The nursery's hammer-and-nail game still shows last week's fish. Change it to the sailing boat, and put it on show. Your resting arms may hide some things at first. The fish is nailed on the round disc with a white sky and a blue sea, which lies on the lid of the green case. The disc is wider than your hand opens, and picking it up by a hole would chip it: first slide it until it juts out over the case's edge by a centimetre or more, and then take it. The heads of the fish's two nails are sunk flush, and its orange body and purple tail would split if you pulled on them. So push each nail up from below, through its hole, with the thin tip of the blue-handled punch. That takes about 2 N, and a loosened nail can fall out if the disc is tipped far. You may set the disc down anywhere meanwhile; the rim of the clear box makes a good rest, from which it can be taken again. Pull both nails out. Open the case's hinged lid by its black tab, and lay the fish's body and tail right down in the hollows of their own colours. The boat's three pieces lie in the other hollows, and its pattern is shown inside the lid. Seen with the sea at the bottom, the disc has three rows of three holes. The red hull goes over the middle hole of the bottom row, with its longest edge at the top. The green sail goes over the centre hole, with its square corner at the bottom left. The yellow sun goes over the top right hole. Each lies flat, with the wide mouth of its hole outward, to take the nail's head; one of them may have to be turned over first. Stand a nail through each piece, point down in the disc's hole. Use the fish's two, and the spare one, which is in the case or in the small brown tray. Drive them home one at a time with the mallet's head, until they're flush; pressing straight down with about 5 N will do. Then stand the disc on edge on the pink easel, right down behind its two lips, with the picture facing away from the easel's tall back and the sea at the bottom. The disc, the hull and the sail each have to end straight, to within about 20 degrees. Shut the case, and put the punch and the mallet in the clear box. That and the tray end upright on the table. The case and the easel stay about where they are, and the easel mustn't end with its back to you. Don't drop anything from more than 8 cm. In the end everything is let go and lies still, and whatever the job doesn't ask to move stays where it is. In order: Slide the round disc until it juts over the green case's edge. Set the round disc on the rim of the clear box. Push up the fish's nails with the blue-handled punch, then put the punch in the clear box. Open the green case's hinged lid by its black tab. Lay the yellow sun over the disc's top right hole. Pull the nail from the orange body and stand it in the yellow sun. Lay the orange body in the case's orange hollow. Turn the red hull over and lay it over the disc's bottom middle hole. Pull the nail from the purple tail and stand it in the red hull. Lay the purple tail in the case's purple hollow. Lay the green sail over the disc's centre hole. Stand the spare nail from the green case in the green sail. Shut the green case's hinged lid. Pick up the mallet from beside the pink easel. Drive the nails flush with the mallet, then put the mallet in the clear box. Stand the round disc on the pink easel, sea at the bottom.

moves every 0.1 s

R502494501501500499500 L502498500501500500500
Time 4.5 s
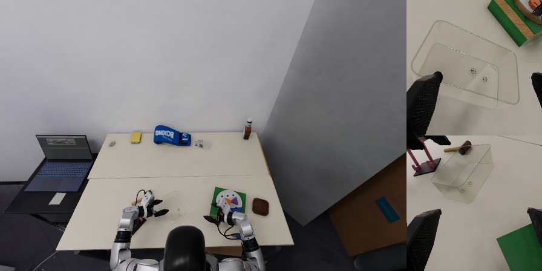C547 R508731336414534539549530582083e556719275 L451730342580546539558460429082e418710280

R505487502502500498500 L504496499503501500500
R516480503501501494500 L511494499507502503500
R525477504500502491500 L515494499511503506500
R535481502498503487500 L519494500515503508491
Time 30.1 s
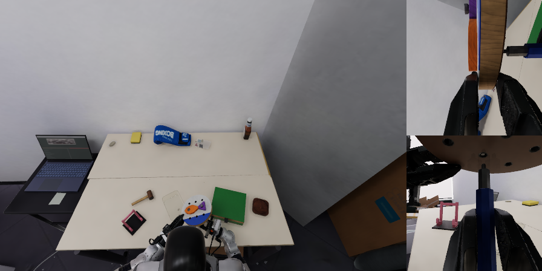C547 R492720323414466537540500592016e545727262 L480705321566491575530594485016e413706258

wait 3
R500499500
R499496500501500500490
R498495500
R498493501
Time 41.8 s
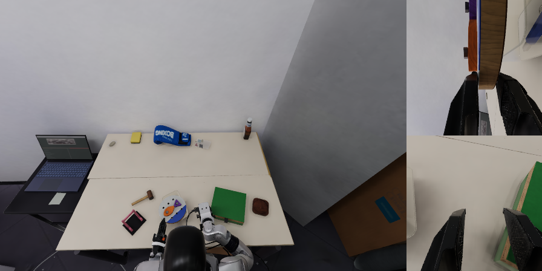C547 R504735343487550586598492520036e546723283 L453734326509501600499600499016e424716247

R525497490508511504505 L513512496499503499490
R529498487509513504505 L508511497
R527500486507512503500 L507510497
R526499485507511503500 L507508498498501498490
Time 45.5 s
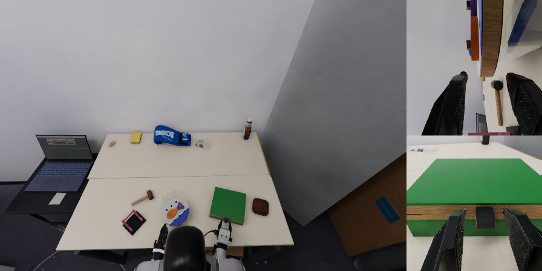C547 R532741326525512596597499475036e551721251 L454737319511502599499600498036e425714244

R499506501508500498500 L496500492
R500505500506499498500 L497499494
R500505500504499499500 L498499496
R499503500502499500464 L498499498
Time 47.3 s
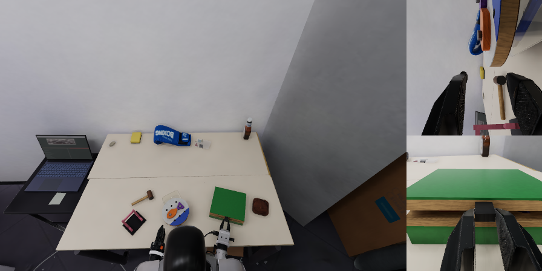C547 R532738326525502597597498475018e551721251 L451733317511504599500600496036e422710242

R504452513511500498490 L477494514491497495500
R504458512509500498490 L478498515491497495500
R505460516508500498490 L478503517489496495500
R506460518507500499490 L476507520487496495500
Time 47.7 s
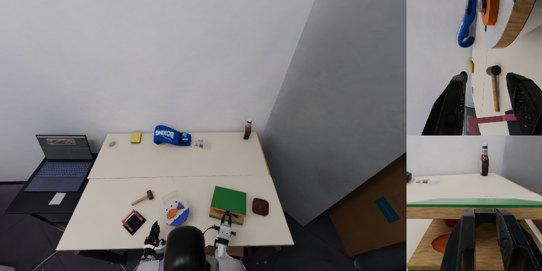C547 R533724331525493597597498475018e553720254 L443733322508517598505598483036e417705245

R506461520506500499490 L475508521486496495500
R508465523503500499490 L477505524486496494500
R510467527 L479503526486495493500
R510471527501500498490e503501524 L482500525488495494500
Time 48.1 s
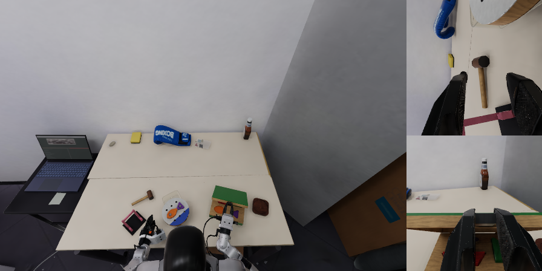C547 R535713339525489596597499475018e555720262 L436736330505533594514593467036e414703250

R511475529499501499490e502500527 L483500524487495494500
R512476532497501500490 L483499524486495494500
R512478532496500500490 L483499523486495494500
R513483533494500501490 L484499522486494494500
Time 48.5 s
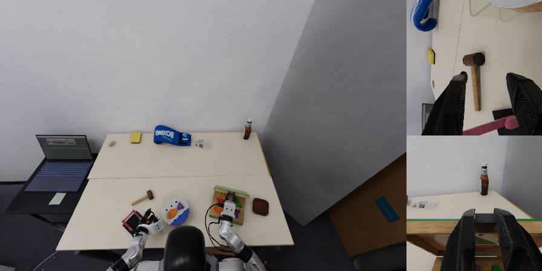C547 R538705349526492596597498474018e556720273 L432737337505548587523585452036e412702258

R514485536493500502490 L484499523485494495500
R514487537493501502490 L484498522486494495500
R513493538490500503490 L483498522486494495500
R512498540488499504490 L484497523486493494500
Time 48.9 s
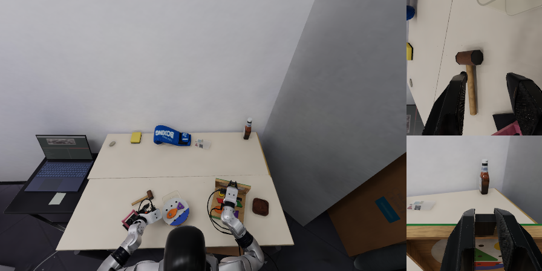C547 R541700362526500597596498474018e555716285 L429737345505562578531573440036e411702267

R510501538487499504490 L485496522487493495500
R510505538486499505490 L483499521484493494500
R511508538485499505490 L481498522483493494500
R508509530487499504490 L483497519487493495500
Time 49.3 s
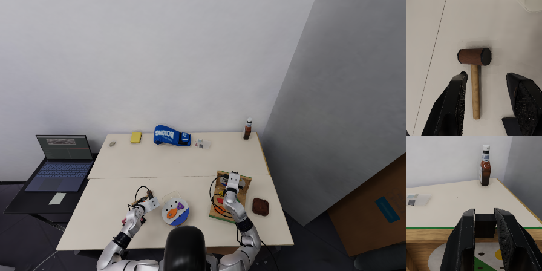C547 R545700375526514595596497474018e553710296 L425736352505575566540559430036e412700278

R507509520490499504490 L482499517486493494500
R506508513492499503490 L482500517486493493500
R505507510494500503490 L483497517488494494500
R504506506495500502490 L483500511490495495500
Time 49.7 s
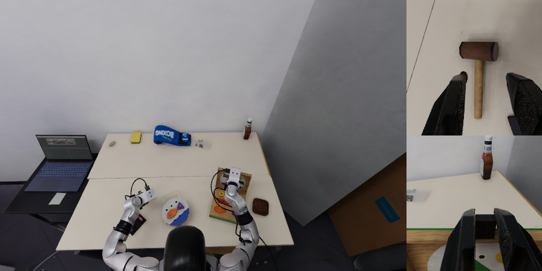C547 R546701380525521594597498474018e552706300 L421738357508585553548543424036e414698287

R503505502497500502490 L484499509492495496500
R502504500497500501490 L486497510494496496500
R502504500 L488496510496496496500
R502504500 L489495509497497497500
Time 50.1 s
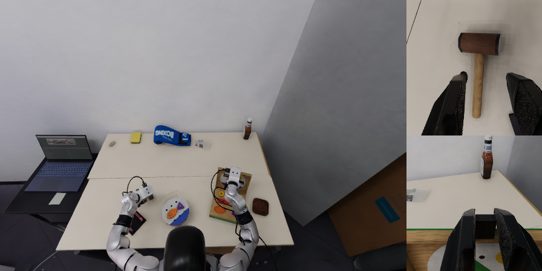C547 R546701380525521594597498474018e552706300 L418740358510589544552533421036e417697292

R502504500 L489494508498497498500
R502504500 L489493507498497499500
R502503500 L489493507499497499500
R502504500 L492492506
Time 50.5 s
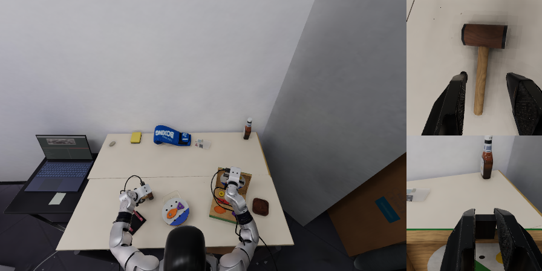C547 R546701380525521594597498474018e552706300 L415741359511591540555528421036e418696295

R502504500498500502519 L495491506
R502503500498500502519 L498490506
R502502500499500502515 L497490506
R502494501 L498489507
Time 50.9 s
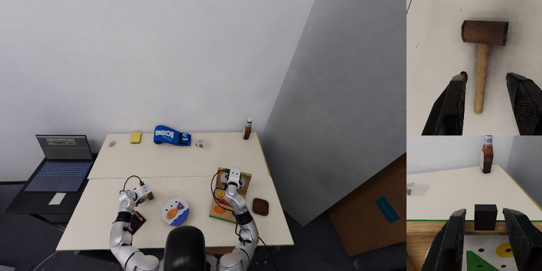C547 R546704380525525594597497475035e552706300 L414741359511591540555528421036e418696295

R502494501 L498489507
R502494501 L499492505
R502495501 L500495503
R501496501 L500496502
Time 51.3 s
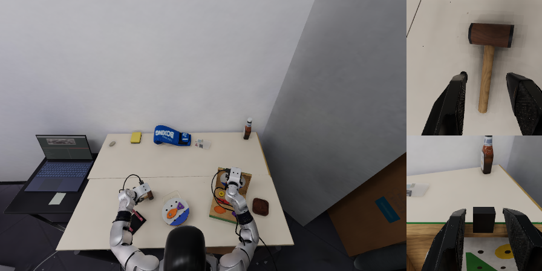C547 R547703380525525594597498475035e552706300 L414739360511590542555529422036e419695295

R500497500 L500497502
R500498500 L500498501
hold
hold
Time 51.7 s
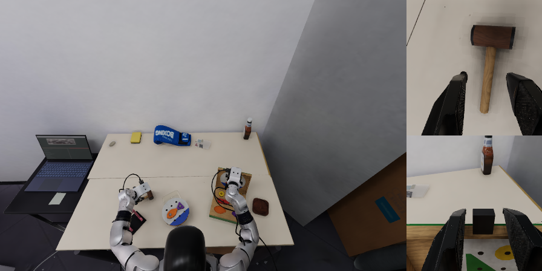C547 R547703380525524594597499475035e552706300 L414739360511590542555530422036e419695296

hold
R500497496
R501495492
R498494484499499499500
R494497477496498499500
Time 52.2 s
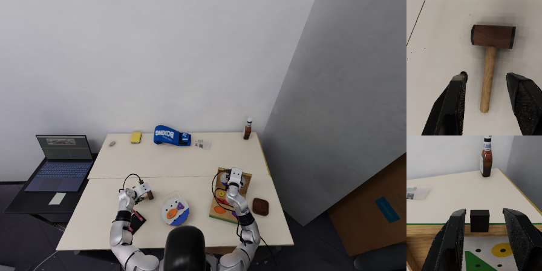C547 R546700377524523594597499475035e553706299 L414739360511590542556530422036e419695296

R490503475492494498500
R489510476489491498500
R487519480485487497500
R484524484483484497500
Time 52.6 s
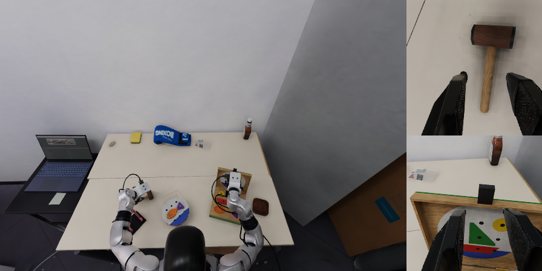C547 R543702369515534593599494487035e556705296 L414739360511590542556530422036e419695296

R486529487482483497500
R487532489481483498500
R489534490480484498505
R488536490480484498505
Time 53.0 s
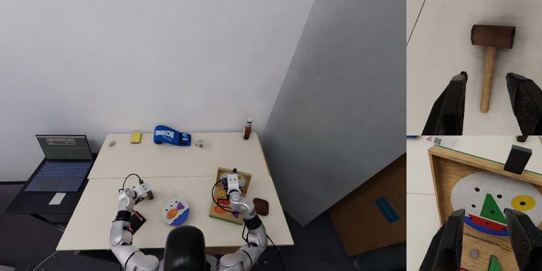C547 R538711366498552586599490508038e558702296 L414739360511590542556530422036e419695296

R489536490480484498500
R489536490480484497500
R490536491480485497500
R489537491479485497500
